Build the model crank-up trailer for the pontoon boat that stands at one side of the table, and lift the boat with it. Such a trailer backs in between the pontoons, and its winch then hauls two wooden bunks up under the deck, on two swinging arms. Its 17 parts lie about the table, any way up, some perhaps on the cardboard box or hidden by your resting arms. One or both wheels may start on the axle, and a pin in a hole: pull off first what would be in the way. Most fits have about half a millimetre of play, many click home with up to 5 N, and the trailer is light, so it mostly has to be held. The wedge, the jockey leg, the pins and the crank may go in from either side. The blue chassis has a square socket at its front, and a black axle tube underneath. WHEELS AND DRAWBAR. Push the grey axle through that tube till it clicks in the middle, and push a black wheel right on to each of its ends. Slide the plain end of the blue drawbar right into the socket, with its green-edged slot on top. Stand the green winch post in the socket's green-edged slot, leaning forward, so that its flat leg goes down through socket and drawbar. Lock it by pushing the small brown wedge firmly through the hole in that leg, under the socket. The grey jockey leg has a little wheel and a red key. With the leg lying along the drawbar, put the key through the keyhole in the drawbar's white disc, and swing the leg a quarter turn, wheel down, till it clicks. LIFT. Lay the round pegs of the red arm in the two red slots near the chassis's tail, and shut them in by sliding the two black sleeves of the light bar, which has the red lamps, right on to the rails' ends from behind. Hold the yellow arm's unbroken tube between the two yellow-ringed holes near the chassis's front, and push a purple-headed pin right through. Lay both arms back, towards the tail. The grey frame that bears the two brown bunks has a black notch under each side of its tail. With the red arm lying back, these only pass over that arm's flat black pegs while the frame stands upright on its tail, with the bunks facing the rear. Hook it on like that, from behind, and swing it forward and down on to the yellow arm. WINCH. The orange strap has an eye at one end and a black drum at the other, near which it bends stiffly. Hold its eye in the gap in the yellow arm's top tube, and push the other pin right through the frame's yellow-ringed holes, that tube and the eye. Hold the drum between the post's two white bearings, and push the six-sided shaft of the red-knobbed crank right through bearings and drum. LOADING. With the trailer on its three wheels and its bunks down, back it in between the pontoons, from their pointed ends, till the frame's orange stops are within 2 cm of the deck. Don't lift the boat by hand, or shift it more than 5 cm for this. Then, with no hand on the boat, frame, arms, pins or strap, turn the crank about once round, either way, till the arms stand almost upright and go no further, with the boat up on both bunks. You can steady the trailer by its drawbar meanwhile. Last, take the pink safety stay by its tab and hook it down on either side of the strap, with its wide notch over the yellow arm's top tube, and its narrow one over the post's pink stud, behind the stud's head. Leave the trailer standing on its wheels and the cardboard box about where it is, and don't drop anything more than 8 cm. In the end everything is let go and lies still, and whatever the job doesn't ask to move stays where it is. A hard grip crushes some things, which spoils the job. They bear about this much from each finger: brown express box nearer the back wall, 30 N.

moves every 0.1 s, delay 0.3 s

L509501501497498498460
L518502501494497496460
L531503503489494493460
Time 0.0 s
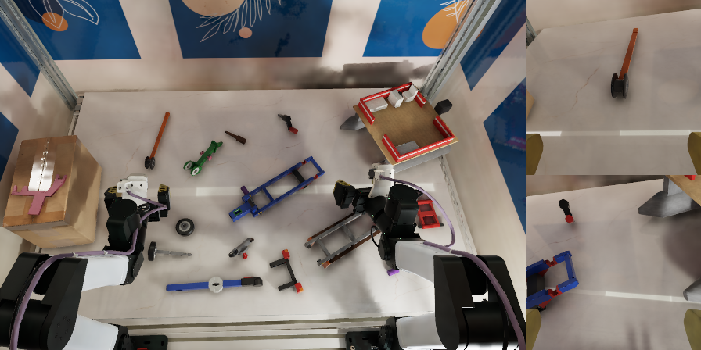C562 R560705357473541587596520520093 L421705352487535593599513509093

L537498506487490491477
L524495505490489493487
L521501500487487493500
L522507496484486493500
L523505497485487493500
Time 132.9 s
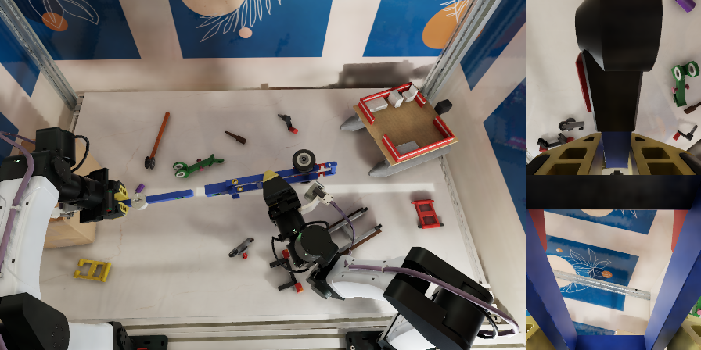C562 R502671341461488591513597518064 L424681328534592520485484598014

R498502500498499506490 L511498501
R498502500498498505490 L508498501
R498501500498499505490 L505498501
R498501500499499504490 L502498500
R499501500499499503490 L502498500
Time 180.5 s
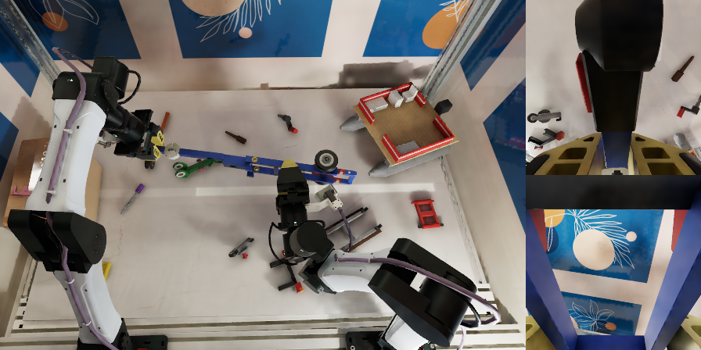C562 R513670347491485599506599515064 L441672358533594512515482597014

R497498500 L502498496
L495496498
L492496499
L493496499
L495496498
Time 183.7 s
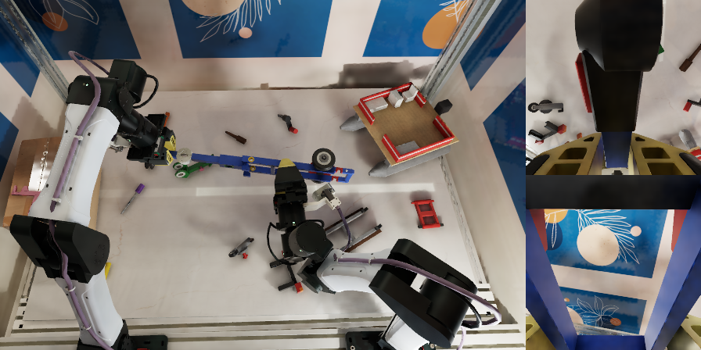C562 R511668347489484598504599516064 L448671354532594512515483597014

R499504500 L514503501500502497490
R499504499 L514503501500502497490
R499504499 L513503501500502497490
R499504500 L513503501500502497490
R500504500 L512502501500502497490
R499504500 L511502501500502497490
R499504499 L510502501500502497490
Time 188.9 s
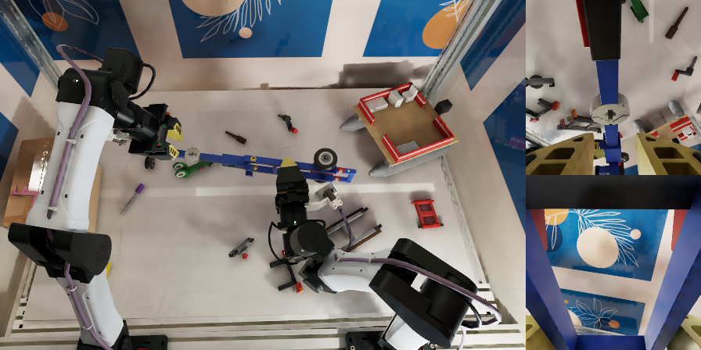C562 R512668347490484598505598517064 L454660353542589516516475596026

R498502500 L484514497494498510500
R498502500 L484514497494498510500
R498502500 L485514496494498509500
R498502500 L487513495494498508500
R498502500 L490511493494499506500
R498502500 L494507492494499504500
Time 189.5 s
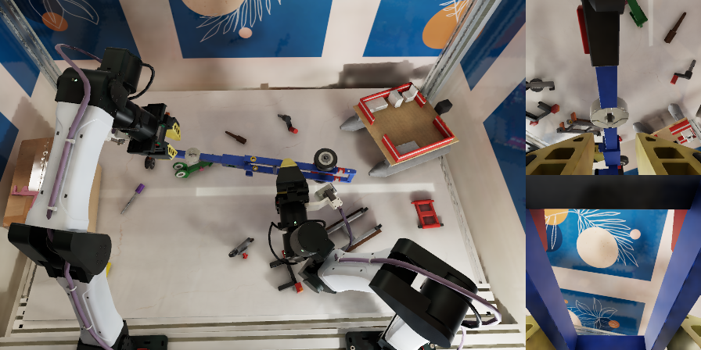C562 R512668347490484598505598517064 L453661354540590517515475596026

R498502500 L496504490495500502500
R498502500 L498503489495500501500
R498502500 L499502489495500501500
R499502500 L499502489495500500500
L499502489495500500500
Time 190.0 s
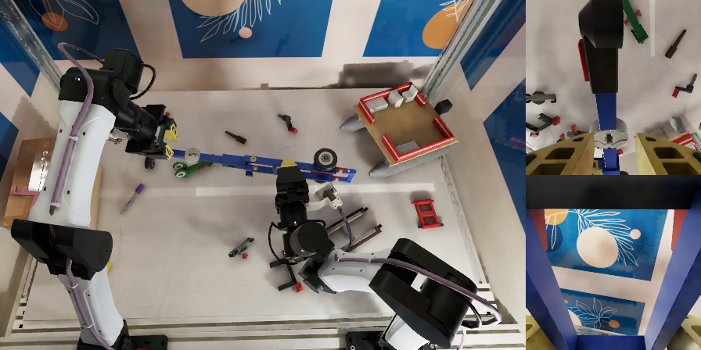C562 R512668347490484598505598517064 L450663355535592517515477596026

L500502489495500500500
L499502489495500500500
L499502489495500501500
L499502489495500501500
L499502489495500501500
L499502489495500501500
L499502489495500501500
L499502489495500501500
L499502489495500501500
L499502489495500500500
L499502489495500500500
L499502489495500500500
L499502492496500500500
L500501497499500500500
L500500500
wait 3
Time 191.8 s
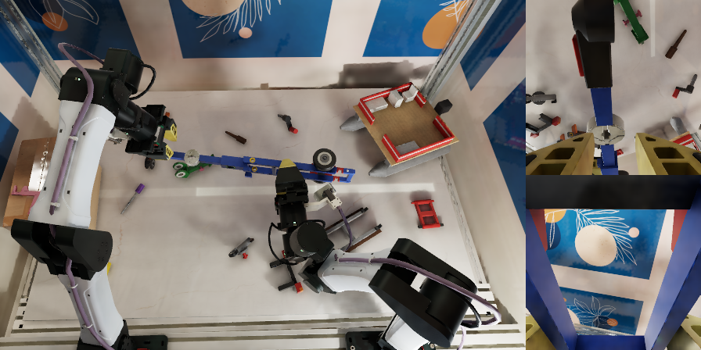C562 R512669347489484598506598516064 L450664355534592516515477596026

hold
hold
L500502499
L500502498
L500502497
L499501495
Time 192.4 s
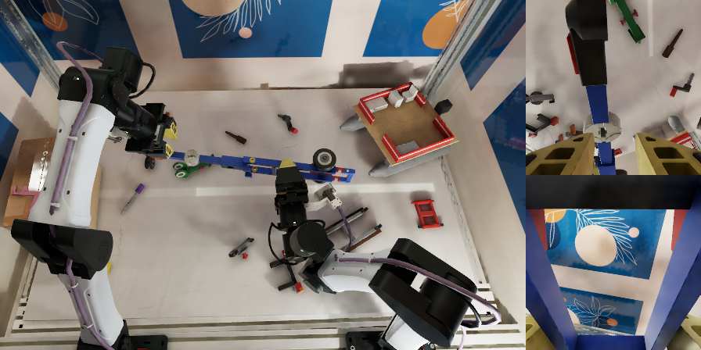C562 R512669347489484598506598516064 L450663356535592518515476596026

L499500495
L499500495
L499500495
L499500495
L499500495
L499500495
L499500495
L499500495
L499500495
L499500495
L499501495
L499501494
L499501494
L499501494
L499501494
L500501494
L499501494
L499501495
L500501495
L500501495
L499501495
L500501494
R510500499498499497490 L500501494
R520500498497497494490 L500501495
R533498496494495490490 L499506496501503499500
R542491496494495490490 L497510497503505499500
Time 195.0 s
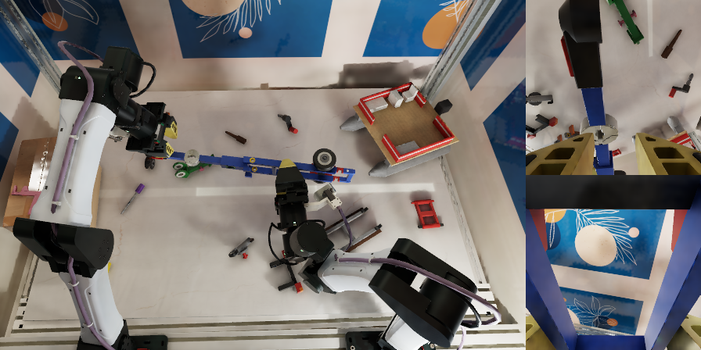C562 R512669347489485598506598516064 L450663357535592518515476596026

R532490497495495492490 L498508500505505498500
R528497495494493490490 L499501514515508496500
R528507495490491486490 L500500523522510494500
R530511493489490485490 L501501531525511493500
R535506493490491484490 L501504543532513491510
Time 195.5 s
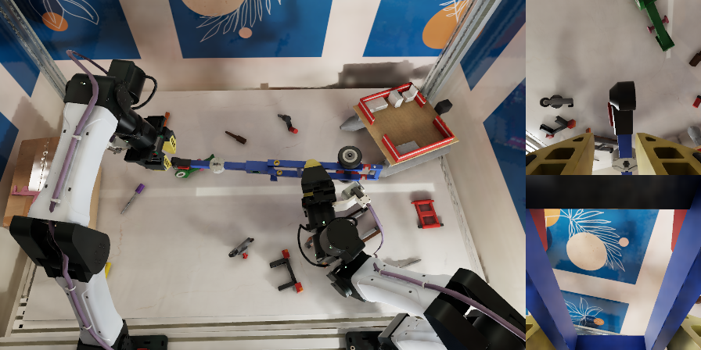C562 R526667346485491599515598511064 L448670350533594507519487597026

R534506491490489483490 L502508551537516489510
R522509492491490485490 L503504550535514491506
R517510491492490487490 L502504553538516490500
R513508492493490488490 L502505555541518490500
R507502494496492491490 L499512553542519489500
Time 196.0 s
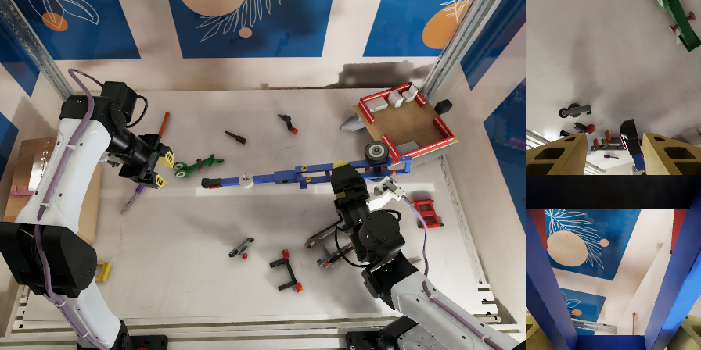C562 R542668344479505598529596501064 L445680346539592503529484594035

R505492496500495494490 L497513554543520489500
R498486498504496497490 L497511556545521490500
R498481499506497498490 L497510557546522490500
R500477501508499499490 L497512555545523490500
R501476502508500499490 L496517553544523491500
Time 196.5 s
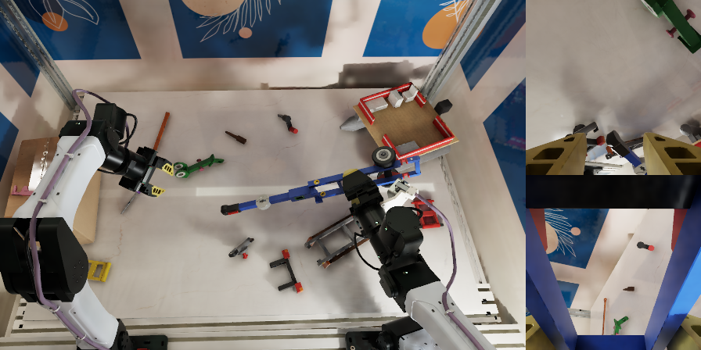C562 R547676342472521594539592491064 L442692348551585510541466584036

R501478502507500499490 L495523551541522491500
R501480502506500500490 L496524547539521492500
R501484503505501501490 L497516544536517494500
R501489502503501501490 L498511541535515495500
R501494502 L498507539532513495500
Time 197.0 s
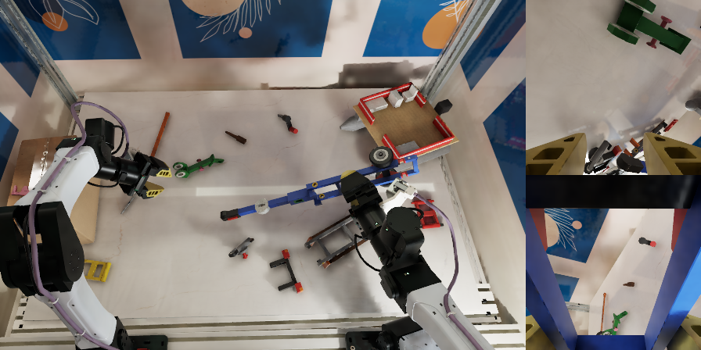C562 R547674341470519594540591494064 L438703354565574517551441562036

R501496501 L497508537530511496500
R501497501 L497508535528510496500
R501497501 L498503535527508497500
R501498501 L498502534526507498500
R501498501 L497502535525506498500
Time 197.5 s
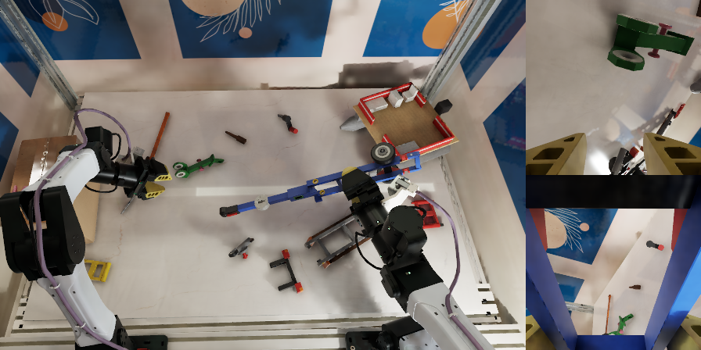C562 R546671342470517594540592497064 L437710357572567518554430546036

L496503535525506498500
L496504535525506498500
L496500536524505498500
L497496536524503499500
L498493536523502499500
